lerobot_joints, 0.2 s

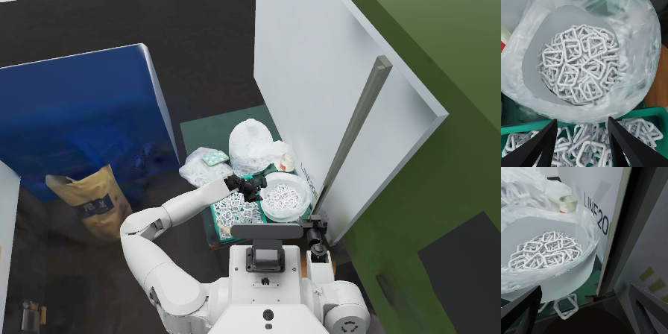R joints 31 -4 -2 125 -5 -26 0, 442 -244 164, 92 1 -38, 1 -100 -1, 89. L joints 56 41 -80 -94 36 32 33, 568 -10 162, 11 -63 -77, -99 -14 -3, 52. Camera -113 44 1509, 53 0 -85, 0 -100 1
{"right_j1.pos": 31.1, "right_j2.pos": -4.3, "right_j3.pos": -2.4, "right_j4.pos": 125.2, "right_j5.pos": -5.1, "right_j6.pos": -26.4, "right_j7.pos": 0.3, "right_grip.pos": 99, "left_j1.pos": 55.8, "left_j2.pos": 41.2, "left_j3.pos": -80.2, "left_j4.pos": -94.0, "left_j5.pos": 35.8, "left_j6.pos": 31.8, "left_j7.pos": 33.3, "left_grip.pos": 58}

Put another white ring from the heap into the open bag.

{"right_j1.pos": 31.1, "right_j2.pos": -4.3, "right_j3.pos": -2.4, "right_j4.pos": 125.2, "right_j5.pos": -5.1, "right_j6.pos": -26.4, "right_j7.pos": 0.3, "right_grip.pos": 99, "left_j1.pos": 55.6, "left_j2.pos": 46.8, "left_j3.pos": -81.0, "left_j4.pos": -93.7, "left_j5.pos": 34.2, "left_j6.pos": 25.7, "left_j7.pos": 37.0, "left_grip.pos": 60}
